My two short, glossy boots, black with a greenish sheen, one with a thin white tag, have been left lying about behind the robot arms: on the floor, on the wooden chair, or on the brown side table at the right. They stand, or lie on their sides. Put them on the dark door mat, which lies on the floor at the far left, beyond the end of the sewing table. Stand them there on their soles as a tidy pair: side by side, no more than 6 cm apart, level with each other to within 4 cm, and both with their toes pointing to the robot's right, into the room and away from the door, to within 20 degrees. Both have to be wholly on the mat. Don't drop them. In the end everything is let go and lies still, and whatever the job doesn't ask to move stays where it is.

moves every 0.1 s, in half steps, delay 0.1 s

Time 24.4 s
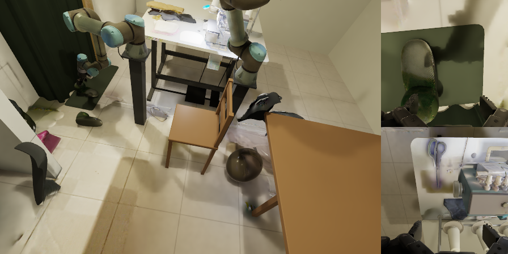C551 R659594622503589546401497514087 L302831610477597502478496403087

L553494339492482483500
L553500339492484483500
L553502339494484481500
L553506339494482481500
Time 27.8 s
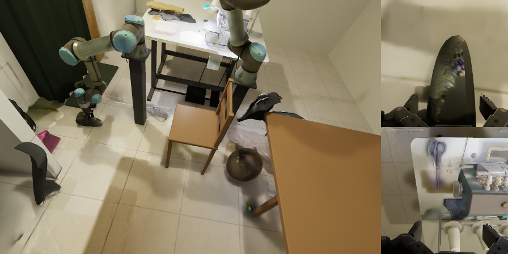C551 R659594622503589546401497514087 L335868538509599489502489401087

L500492500500500500460
L498490500500500500460
L498492500500500500465
L500496500500502500474
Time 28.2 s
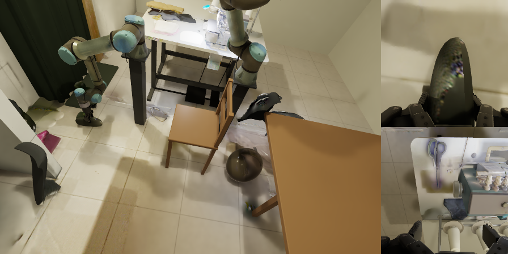C551 R659594622503589546401497514087 L335867538510599489502489401061

L498498500500502500473
L496498501500500500473
hold
L496498501
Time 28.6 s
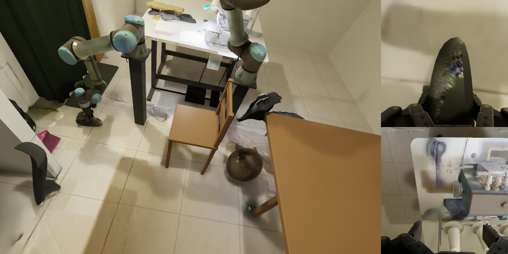C551 R659594622503589546401497514087 L336867538510599489502489401062

hold
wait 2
L501474506506502501490
L504448509510502500490
L514440528536508498490
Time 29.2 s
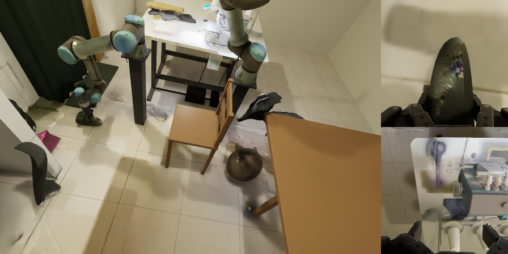C551 R659594622503589546401497514087 L336862539509599492501492400062

L522454544556512496490
L529478557573516497490
L531490559573516497490
L531500557573516497490
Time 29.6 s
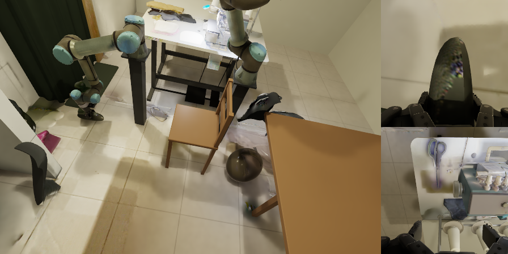C551 R659594622503589546401497514087 L339856548512595530492531405062

L535500558575516496490
L535500558575516496490
L535498558575516496490
L532518553567516496490
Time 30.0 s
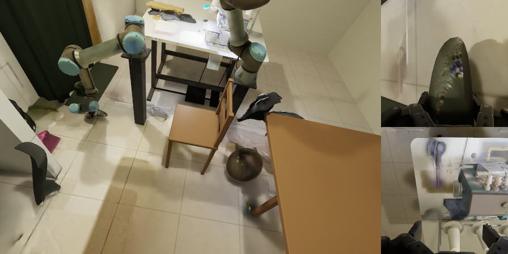C551 R659594622503589546401497514087 L344856557519574564485567427062

L528538547561514497490
L521554530538508498490
L516552519524504499490
L508540507508500498490
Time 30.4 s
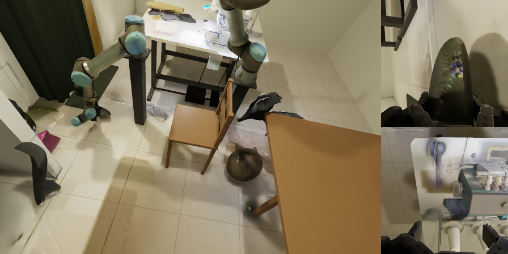C551 R659594622503589546401497514087 L348862565525549584482587454062

L505528503
L506514501
L506506501
L506502501
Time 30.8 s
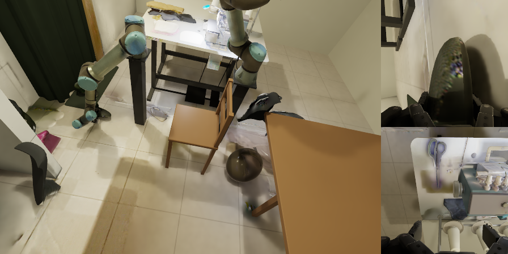C551 R659594622503589546401497514087 L348867565525547585482588457062

L504500501
hold
L504500501
hold
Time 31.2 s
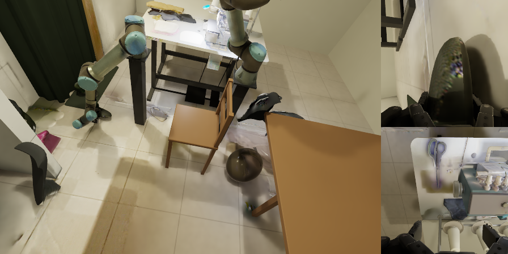C551 R659594622503589546401497514087 L349867565526546585482588457062

hold
L500502500500500500526
L500502500500500500526
L502502500500500500526
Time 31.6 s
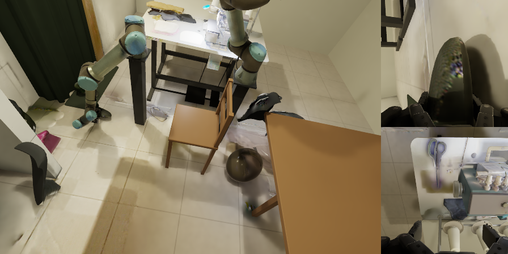C551 R659594622503589546401497514087 L349867565525547585482588457065

L504500501500500500518
L504500501500500500506
L500500500
L493496485
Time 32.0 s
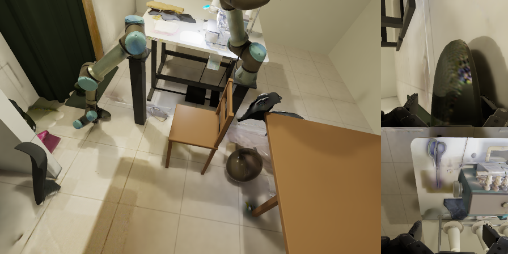C551 R659594622503589546401497514087 L349867565525546585482589457087

L487494470
L487492458
L484490456
L486490456
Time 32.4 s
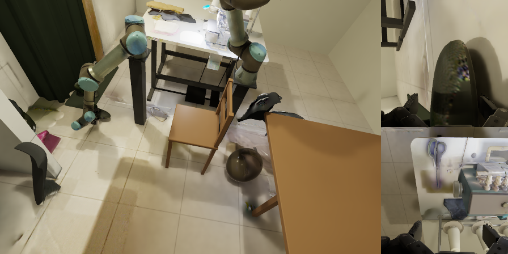C551 R659594622503589546401497514087 L348866560525546585483589457087

L484490456
L484476454
L484462452
L485428466489500504500
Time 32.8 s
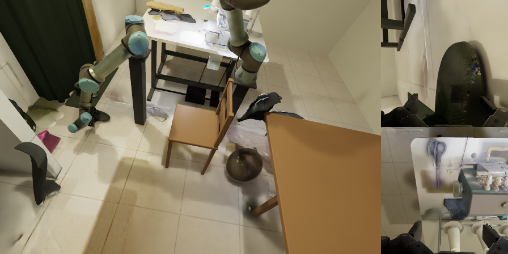C551 R659594622503589546401497514087 L345863552525546585482589457087

L488404482479498509500
L486396509461496517500
L490436512468496513500
L489438527457496517500
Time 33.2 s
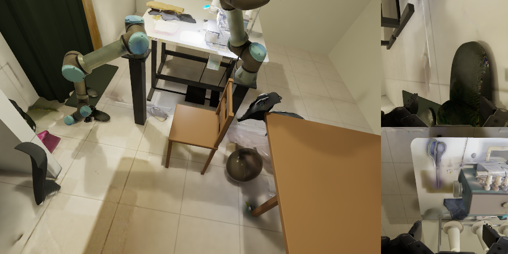C551 R659594622503589546401497514087 L343848550521560577478580444087

L488454529449494521500
L488454541434492526500
L483484536434492526500
L486492538434492526500
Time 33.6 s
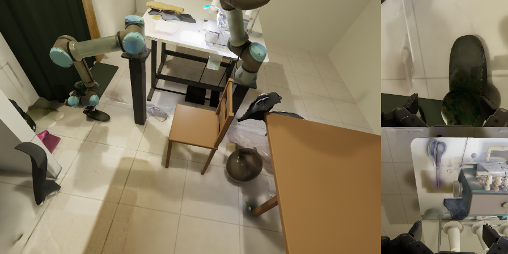C551 R659594622503589546401497514087 L341840555508585553471553420087

L485500536436492526500
L489500535438492526500
L493502526451494519500
L496500519464496514500
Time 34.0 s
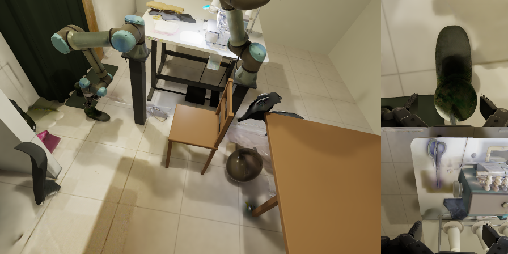C551 R659594622503589546401497514087 L338839562491598515470512405087

L500500508483498506500
L503500503495500503500
hold
hold
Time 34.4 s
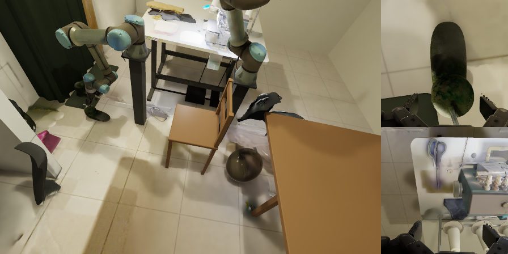C551 R659594622503589546401497514087 L337839564486599504471500404087

hold
hold
L501524496500504500500
L498548492500508500500
L496576491500510498500
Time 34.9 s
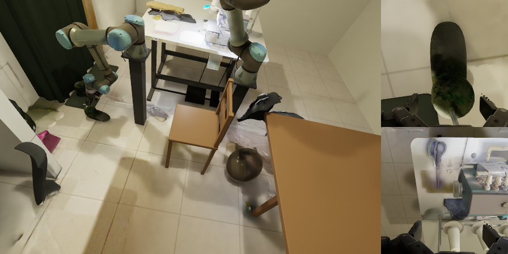C551 R659594622503589546401497514087 L337842563486599505470500405087

L494586491500510498500
L495574495500508500500
L495556497
L496536501
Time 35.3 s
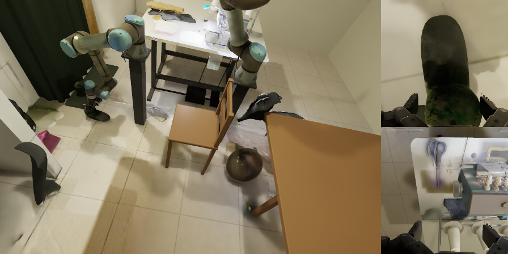C551 R659594622503589546401497514087 L336855562487599505465500407087

L494534501
L489526504
L485522507
L481518508
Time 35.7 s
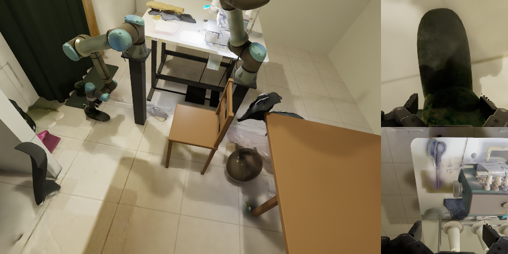C551 R659594622503589546401497514087 L334861563487599505464500407087

L480516510
L480514510
L480514510
L489510504
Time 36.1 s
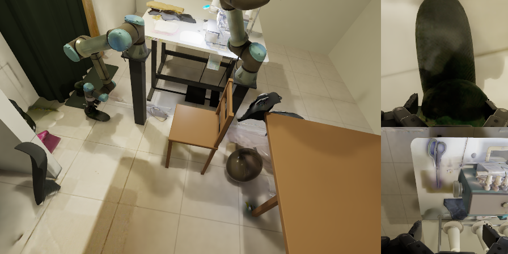C551 R659594622503589546401497514087 L330864564487599505464500407087

L495504503
L502498500500500498467
L500498500500500500467
L498498502500500500470
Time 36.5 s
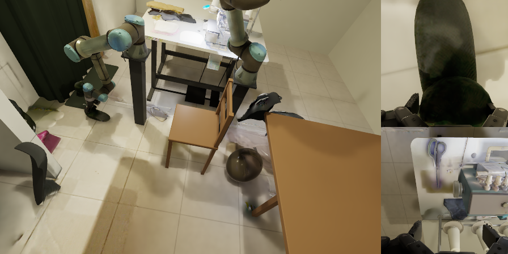C551 R659594622503589546401497514087 L330865564487599505464500407079

L497496503500500500476
L500498500500500500476
L500498500500500500476
hold
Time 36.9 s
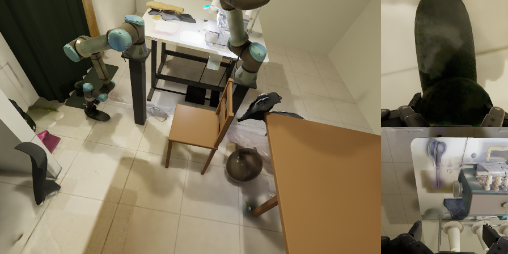C551 R659594622503589546401497514087 L330864565487599505464500407079

hold
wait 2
L500476500
L500450500
L491408506
